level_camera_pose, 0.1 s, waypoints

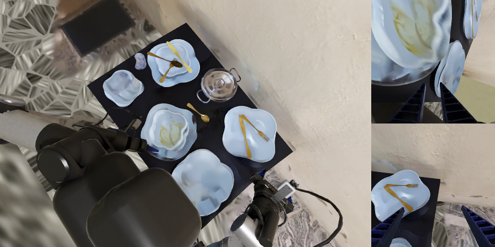R 338 880 9, 54 59 61, 73 4 -68, 103. L -134 1009 136, 75 65 -7, 64 -75 -13, 27. Camera 1098, 0 97 25, 100 0 0
R584720252554559561573504432103 L467752284575565493564425487027

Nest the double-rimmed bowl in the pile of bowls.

L462751291573569500569427494028
